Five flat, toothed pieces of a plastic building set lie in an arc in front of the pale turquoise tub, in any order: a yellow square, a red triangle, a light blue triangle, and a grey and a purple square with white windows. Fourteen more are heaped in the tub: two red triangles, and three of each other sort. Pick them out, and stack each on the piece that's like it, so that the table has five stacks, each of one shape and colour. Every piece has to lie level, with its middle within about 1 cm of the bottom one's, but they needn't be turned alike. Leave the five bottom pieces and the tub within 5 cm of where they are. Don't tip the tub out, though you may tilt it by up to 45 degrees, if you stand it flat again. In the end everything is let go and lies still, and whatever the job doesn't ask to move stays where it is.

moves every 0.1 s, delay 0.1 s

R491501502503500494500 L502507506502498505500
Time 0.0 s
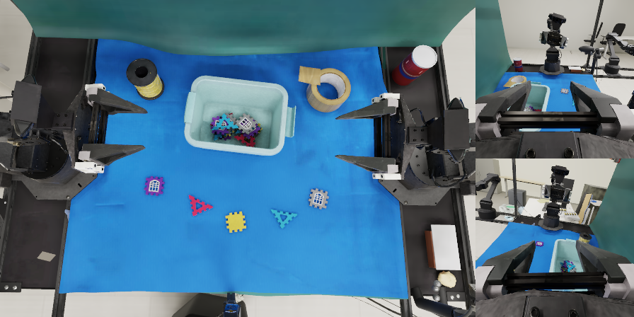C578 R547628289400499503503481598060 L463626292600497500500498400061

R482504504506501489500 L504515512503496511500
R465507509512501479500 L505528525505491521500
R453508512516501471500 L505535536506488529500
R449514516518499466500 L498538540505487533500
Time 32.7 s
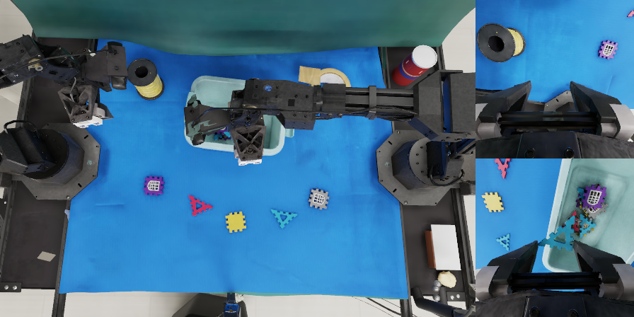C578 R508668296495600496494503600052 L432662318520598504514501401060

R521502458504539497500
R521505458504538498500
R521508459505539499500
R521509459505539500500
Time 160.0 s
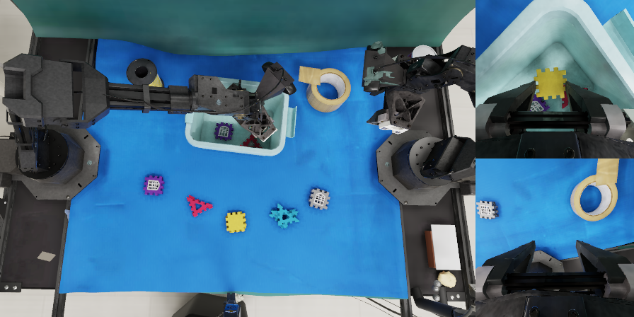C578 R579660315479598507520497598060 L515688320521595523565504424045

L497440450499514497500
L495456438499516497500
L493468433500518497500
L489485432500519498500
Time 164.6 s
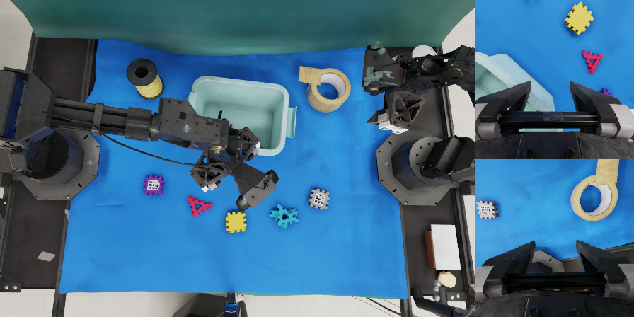C578 R579660315479598507520497598060 L499671284508599490419500441060

L496499559494537505500
L495508559492537505500
L495526555491535504500
L496539550491532503500
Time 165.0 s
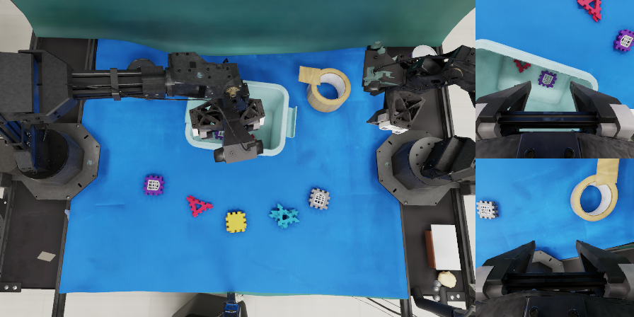C578 R579660315479598507520497598060 L497671304495598483401492486060

L498544533492525503500
L501541518493518501500
L502530507495511501500
L503521502497506500500
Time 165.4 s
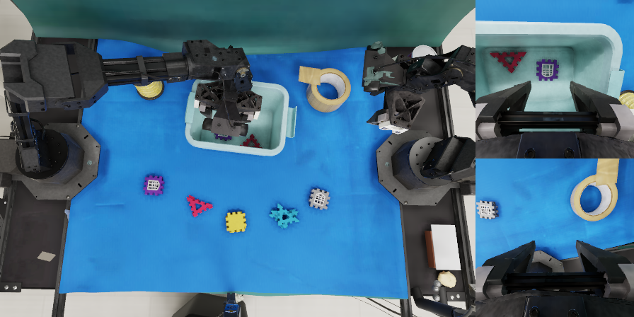C578 R579660315479598507520497598060 L496685315485596478402489517060

L501511501498503500500
L501505501
L500503501
L500503501
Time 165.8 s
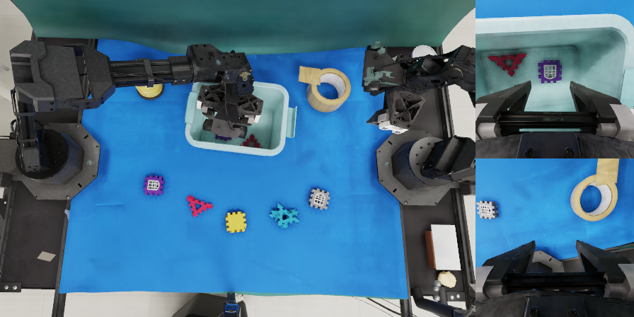C578 R579660315479598507520497598060 L496688316485596478403490520060

L500502501
L499503501
hold
hold
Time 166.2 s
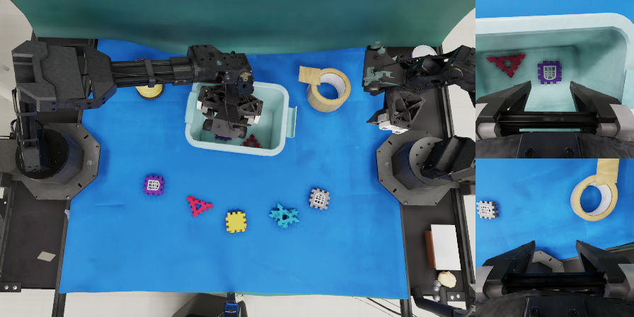C578 R579660315479598507520497598060 L496689315485596477403489521060

hold
hold
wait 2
L502508502502500497500
L503517503504500495500
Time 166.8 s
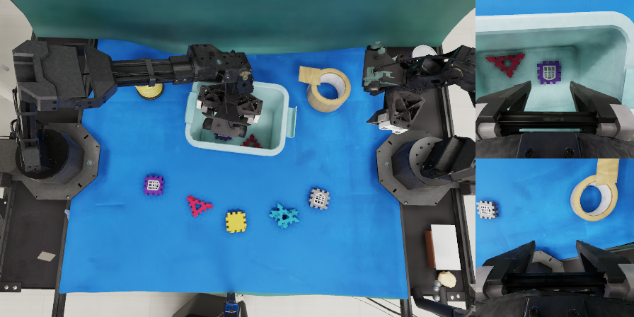C578 R579660315479598507520497598060 L496689316485596476403490521060

L501527505506500494500
L498533504506500495500
L497526500504501497500
L495520498
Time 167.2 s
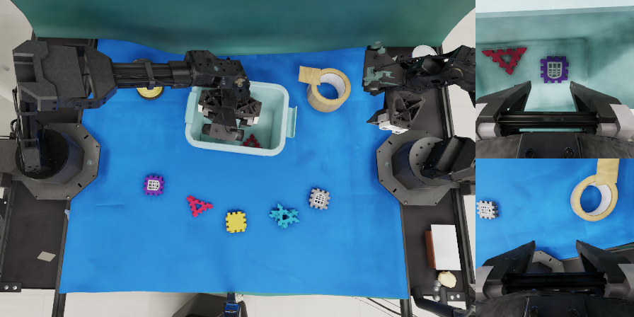C578 R579660315479598507520497598060 L498697318493598482402496520060

L494513497
L495508497
L495505496
L495504496
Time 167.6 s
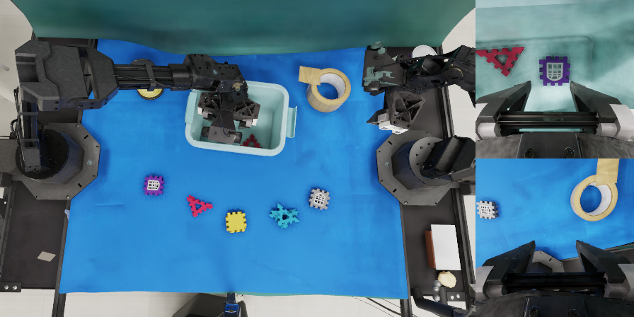C578 R579660315479598507520497598060 L498700318494598483402497520060

L495504496
L497503497
L499501498
hold
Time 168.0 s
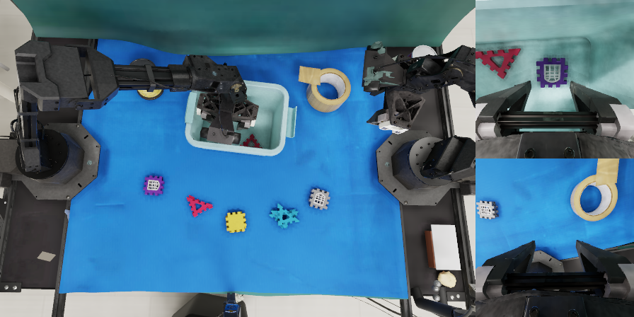C578 R579660315479598507520497598060 L497701318492598483402496520060

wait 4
L500503499
L499506498
L499507498
L499506499
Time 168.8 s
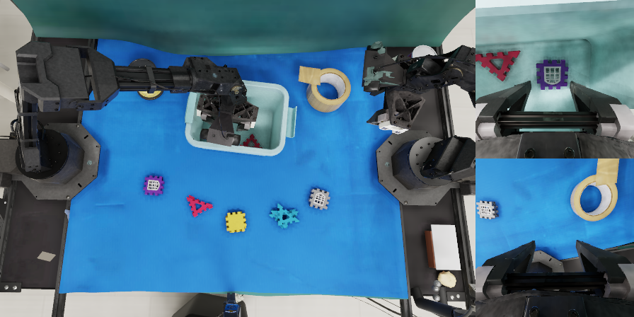C578 R579660315479598507520497598060 L496702317492598483402496521060

L500503500
L499503500
L499502500
hold
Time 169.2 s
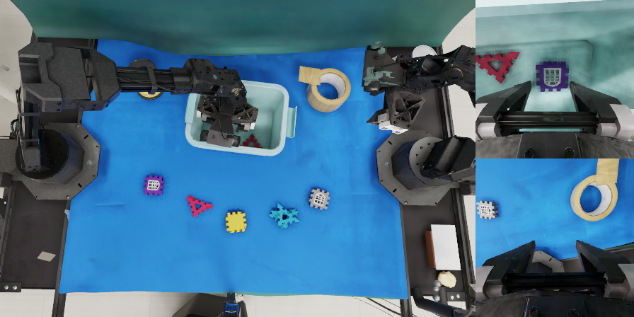C578 R579660315479598507520497598060 L496703317492598483402496521060

hold
hold
L499502500
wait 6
L500501500500500500494
L500500501500500500494
L499501501500500500488
L499500500500500500488
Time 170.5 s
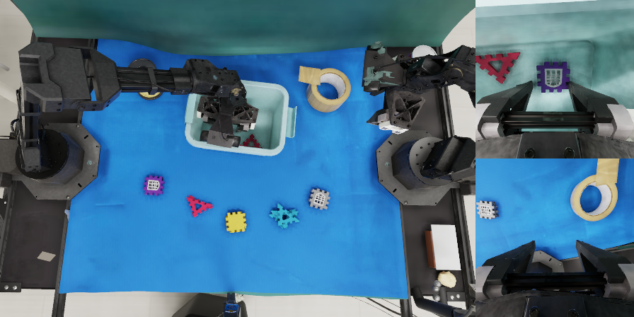C578 R579660315479598507520497598060 L497704317493598483402496521054

L499500500500500500488
L499500501500500501488
L499500501500500501488
L499499500500500501494
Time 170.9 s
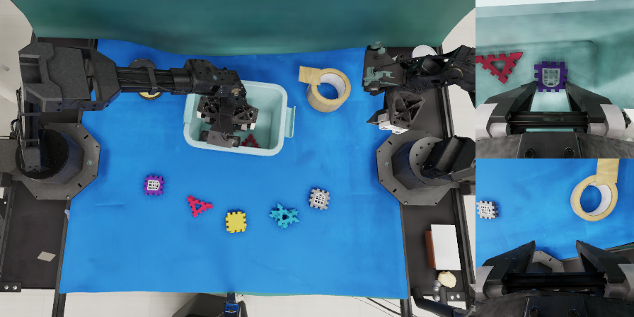C578 R579660315479598507520497598060 L497704317493598483402497521044

L500499501500499500494
L500500500500500500494
L500500501500500500504
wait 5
L500489500
L500477501
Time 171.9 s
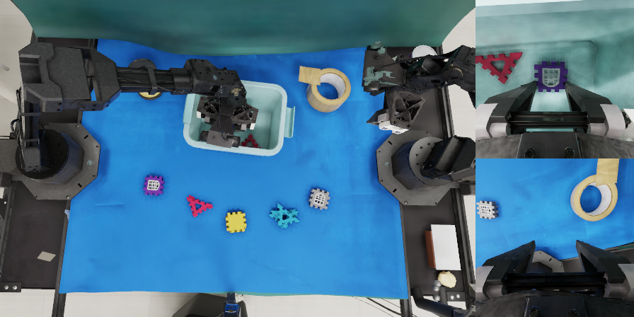C578 R579660315479598507520497598060 L496704317492598483402496521044

L501452501
L506428502501499497500
L502417498502498496500
L496416494502497496500
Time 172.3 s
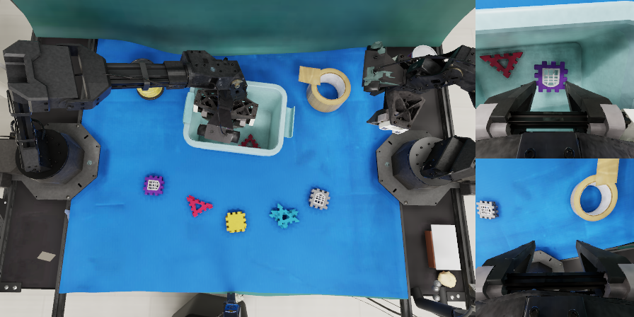C578 R579660315479598507520497598060 L495691316489598482403493521044

L481429481502497496500
L468441469502497496500
L456464457501497496500
L448483453501497497500
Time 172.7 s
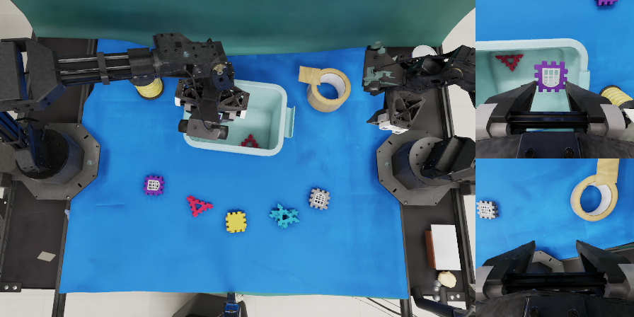C578 R579660315479598507520497598060 L486669310491598483402494517044

L447502453500497498500
L448514453500497498500
L450527456500496498500
L452534458500496498500
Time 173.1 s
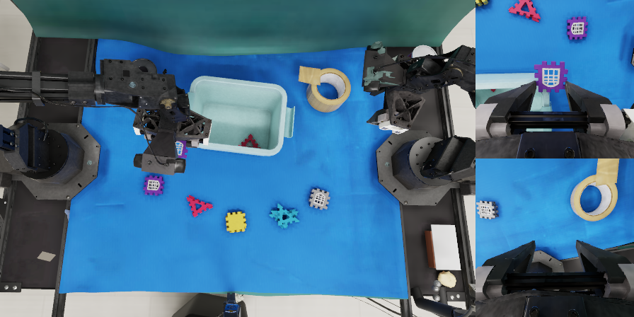C578 R579660315479598507520497598060 L467670294493598484401495513044

L458544463500496498500
L463551467500497498500
L474550477500497499500
L484546485
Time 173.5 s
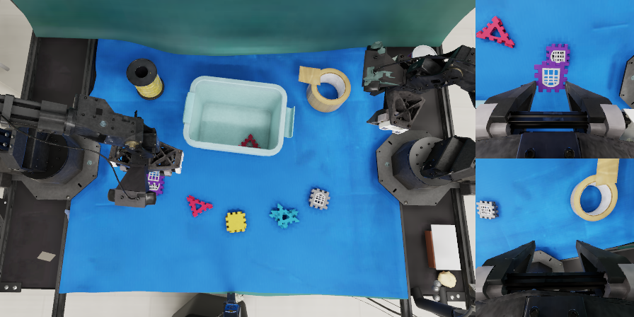C578 R579660315479598507520497598060 L453685282495599484401496510044

L493537492
L496531496
L498521498
L498514499
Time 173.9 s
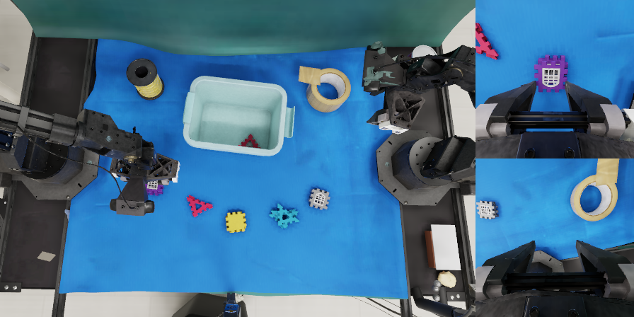C578 R579660315479598507520497598060 L450697280496599484400497508044

L499507499
L499504499
L499503499
L499503499
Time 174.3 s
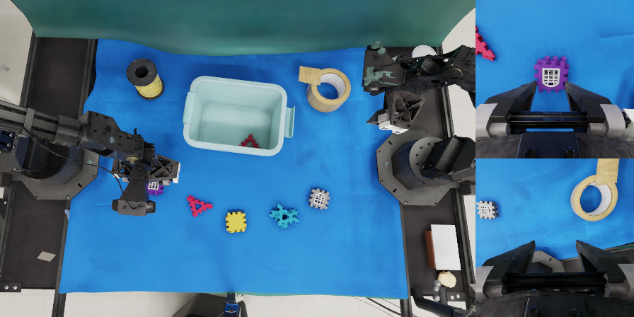C578 R579660315479598507520497598060 L450699280496599484400497508044

L499503499
L499502499
hold
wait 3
L500500500500500500517
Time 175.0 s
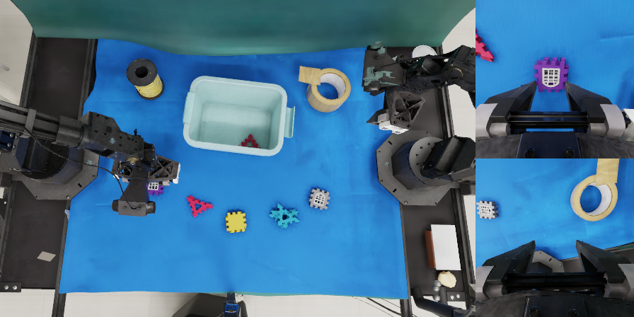C578 R579660315479598507520497598060 L450700280495599484400497508044

L500499500500500500517
L500499500500500500512
L500498499
L501489500500499499500
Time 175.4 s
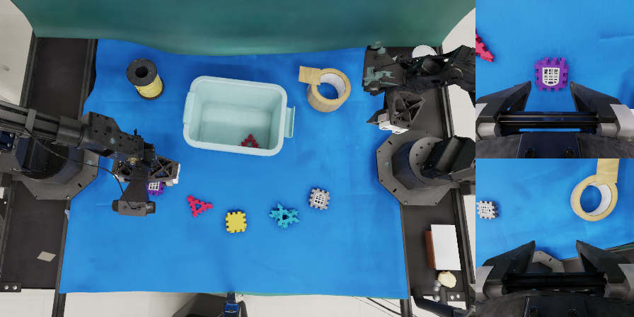C578 R579660315479598507520497598060 L450700280495599484400497508060

L501479500
L509459503498495498500
L517443506497492497500
L528437512496489495500
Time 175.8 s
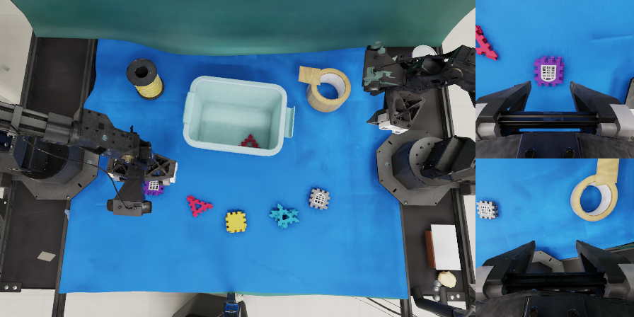C578 R579660315479598507520497598060 L449692279495598483400496507060

L534437516495487495500
L543443519494485495500
L548446522493484495500
L553453525492484495500
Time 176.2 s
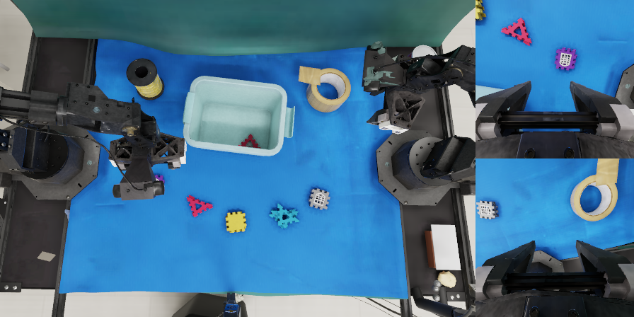C578 R579660315479598507520497598060 L460673284501597477400500493060

L556459527492483495500
L560467528491483495500
L562473529491484495500
L564484531491484495500
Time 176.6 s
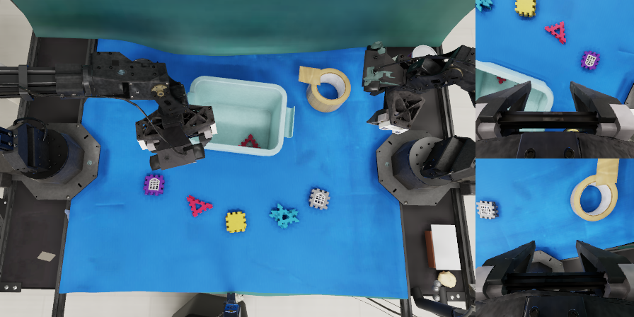C578 R579660315479598507520497598060 L479662292510594468403502475060

L565492531491484495500
L560509530491485496500
L556520528491485496500
L545534523492486496500
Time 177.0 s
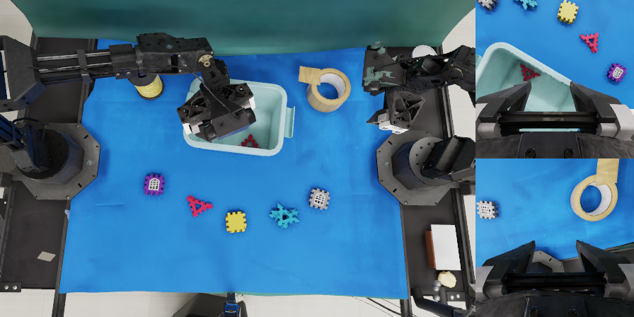C578 R579660315479598507520497598060 L499664300517590460408500460060

L536543519492487496500
L524540514494490496500
L516534511496493496500
L508522507498495497500
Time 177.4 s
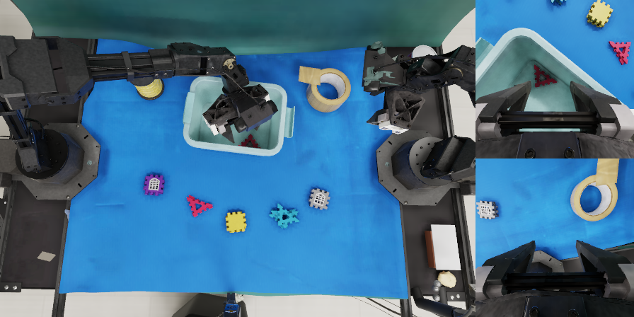C578 R579660315479598507520497598060 L509681305524586455414497449060

L504514505498496498500
L502503505499497499500
L502497505
L502494505
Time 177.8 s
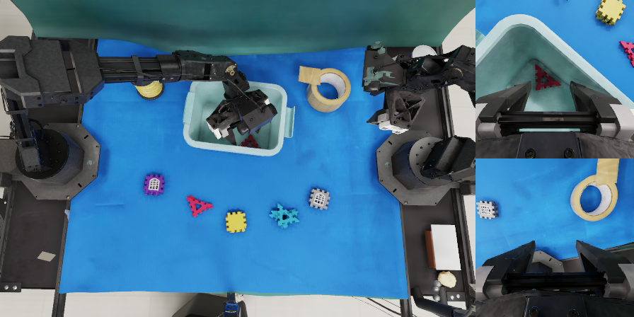C578 R579660315479598507520497598060 L510688305525585454416496447060

L502494505
L502494505
L502494505
L502494503
L502494502
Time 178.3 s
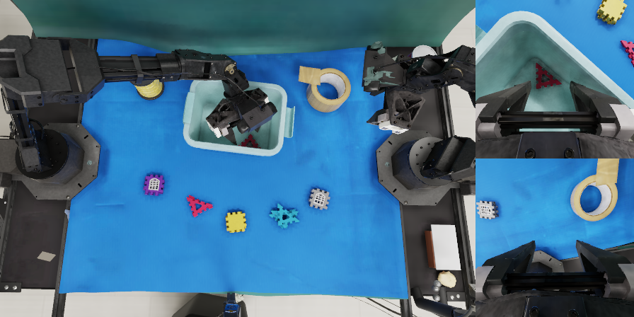C578 R579660315479598507520497598060 L510688306526585454416496446060

L502494501
L502494500
L502494501
L501497500
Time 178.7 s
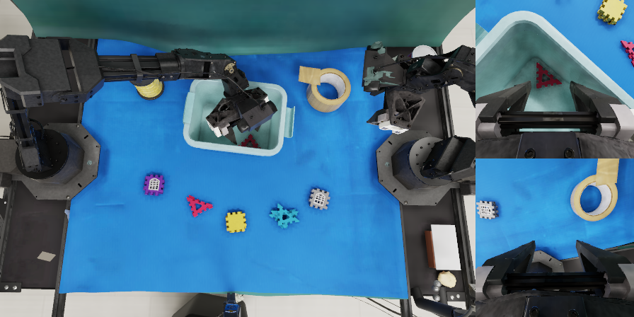C578 R579660315479598507520497598060 L510687306526585454416496445060

L501498500
L501498500
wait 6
L501511501500500499500
L500523501501500498500
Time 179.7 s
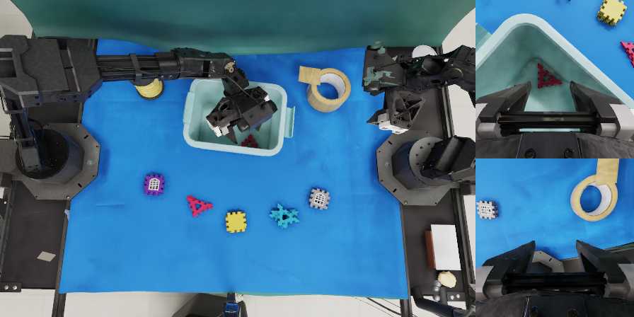C578 R579660315479598507520497598060 L511686306527585455416497445060

L499536501
L495547500501500500500
L494543498
L493535497
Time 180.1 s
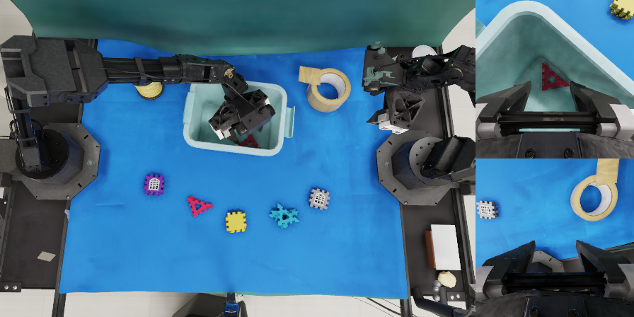C578 R579660315479598507520497598060 L513694307532584457417503445060

L493525497499500503500
L493518497499500503500
L492515496499501504500
L492514496499501504500
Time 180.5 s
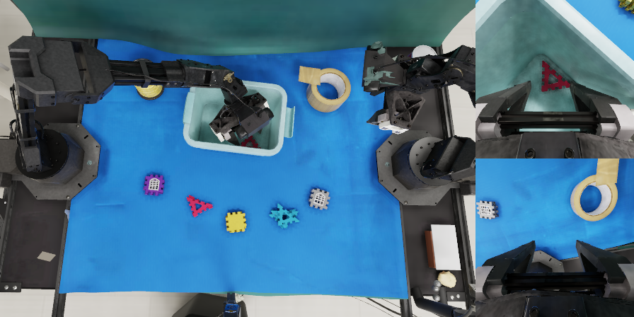C578 R579660315479598507520497598060 L513697307533584457417504444060

L492514497499501504500
L493513496499501503500
L493511497499501503500
L496506498
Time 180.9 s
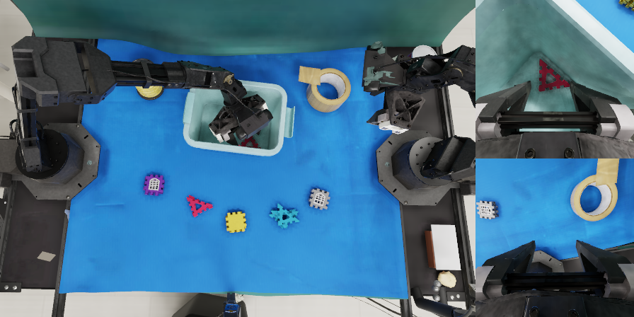C578 R579660315479598507520497598060 L512700307531585457417502444060

L498503499
L499502499
hold
hold
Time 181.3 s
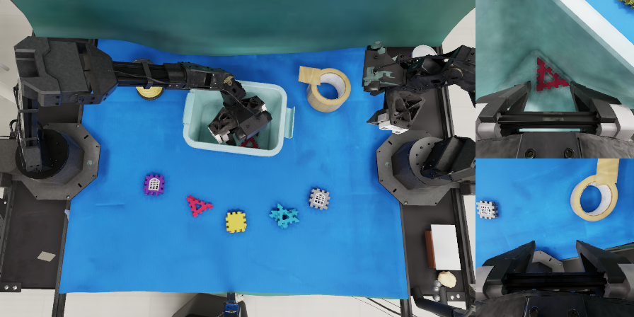C578 R579660315479598507520497598060 L511701307530585456417501444060

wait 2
L498501499
L496502497
L498502499
L501501499
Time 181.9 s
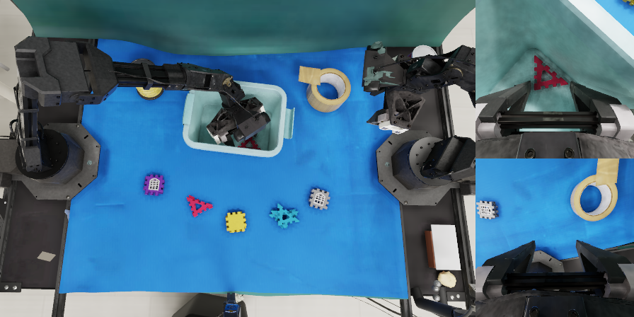C578 R579660315479598507520497598060 L510702306529585456417500445060

L502501500
L501503500
L501501500
hold
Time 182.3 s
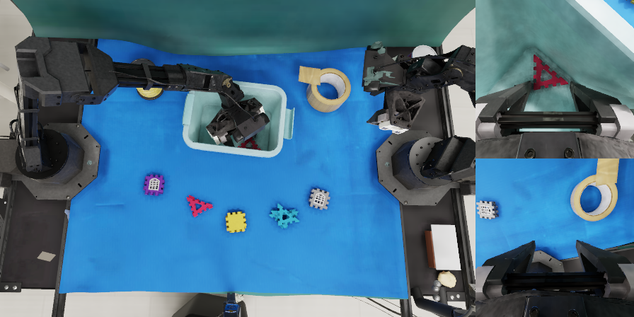C578 R579660315479598507520497598060 L510703306529585456416500445060

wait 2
L502501500
L502502499
L502502498
L501501499
hold
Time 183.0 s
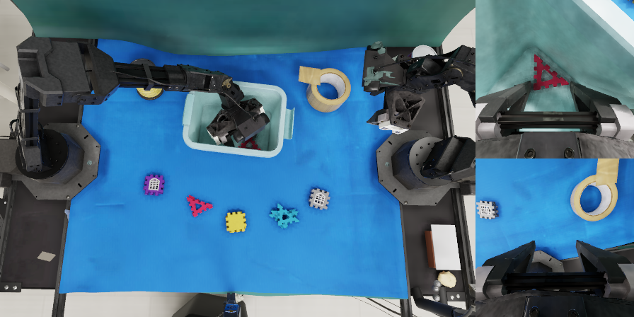C578 R579660315479598507520497598060 L510703306530585456417501444060

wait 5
L501501498
L501502497
L501502498
L501502498
L501501498
L501502498
L501501498
L500502497
hold
L500502498
L501501498
L500501498
L501501498
L500501498500500500494
L500501498500501500494
L500502498500501500488
L499502498500501501488
